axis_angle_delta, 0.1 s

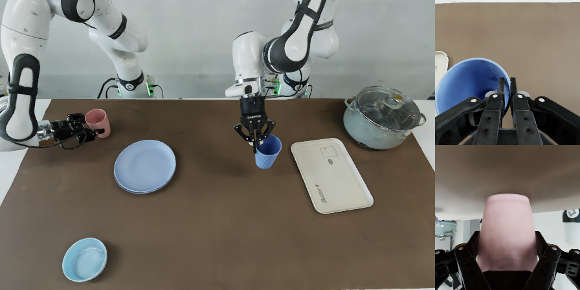R 344 -466 55, -52 77 -37, -83 -56 0, 73. L 567 117 194, 69 12 -72, 8 -99 -9, 9. Camera 1048 -40 878, -59 4 -81, 3 100 3

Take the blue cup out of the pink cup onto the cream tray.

right position: 0.0 0.0 0.1; rotation: -0.11 0.10 0.99 0.2; gripper: 3.3
left position: -0.6 5.6 -0.6; rotation: 0.08 -0.15 0.99 6.5; gripper: 0.0
